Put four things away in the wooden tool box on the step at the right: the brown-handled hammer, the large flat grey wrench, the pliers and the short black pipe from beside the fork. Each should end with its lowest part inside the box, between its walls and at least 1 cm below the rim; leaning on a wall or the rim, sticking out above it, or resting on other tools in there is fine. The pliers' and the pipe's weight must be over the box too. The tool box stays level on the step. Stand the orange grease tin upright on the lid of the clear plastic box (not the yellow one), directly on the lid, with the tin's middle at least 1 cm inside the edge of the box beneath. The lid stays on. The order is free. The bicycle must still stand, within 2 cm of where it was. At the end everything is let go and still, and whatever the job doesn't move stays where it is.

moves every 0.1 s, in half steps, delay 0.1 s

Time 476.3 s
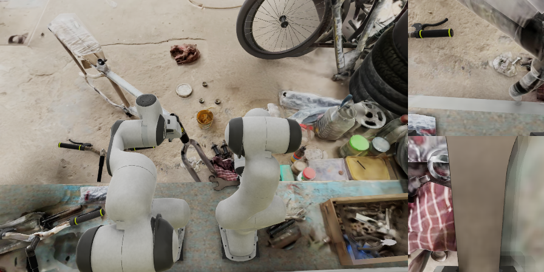C561 R547810349463593497508500400025e542654335 L451738373502600498600498506078e456650259

R502496501500500500475
R502494501
R500492500
R500490500
R500486500
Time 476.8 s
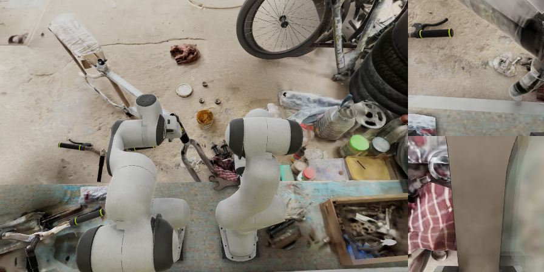C561 R547809349463593497508500400025e542653333 L451738373502600498600498506078e456650259

R499482502
R497484500
R497484500
R498482499
R498484499
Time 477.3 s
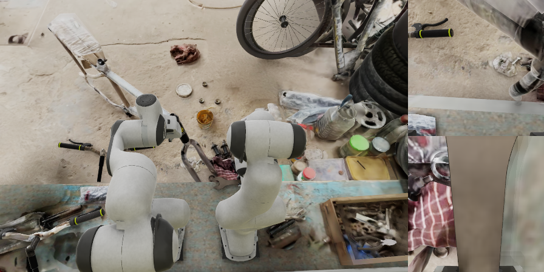C561 R547807349463593497507500400025e543651329 L451738373502600498600498506078e456650259

R498488499
R497494500
hold
hold
hold
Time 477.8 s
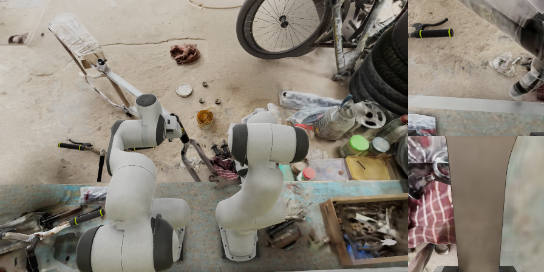C561 R547805349463593498507500400025e543650326 L451738373502600498600498506078e456650259

hold
R508476529497504500490
R519452557496508499490
R533428583494516501490
R538412599498522503490
R541406599496528505490
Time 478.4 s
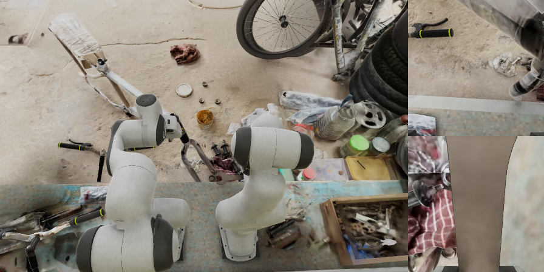C561 R552798358466594495503495400025e545647319 L451738373502600498600498506078e456650259

R546406595494532508490
R552408590491534508490
R556412588490536507490
R559414588487536508490
R559414588485536506490
